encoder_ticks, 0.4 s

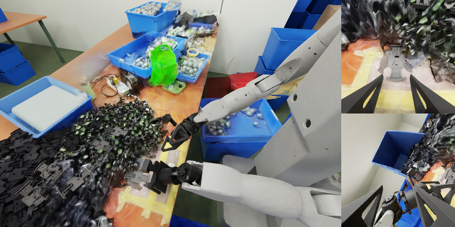R joints -15 -16 43 81 -87 -16 30, 557 149 171, 43 87 24, 42 4 -90, 72. L joints -1 5 -2 -92 6 40 -2, 624 234 22, 76 -1 -64, -1 -100 0, 63. Camera 480 431 676, 15 -65 -74, -97 -22 0
1882,1868,2542,2974,1058,1871,2392,72,2034,2103,2022,1002,2112,2509,2028,63

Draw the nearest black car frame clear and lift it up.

1882,1868,2542,2974,1058,1871,2392,72,2035,2112,2010,1018,2128,2494,2015,64
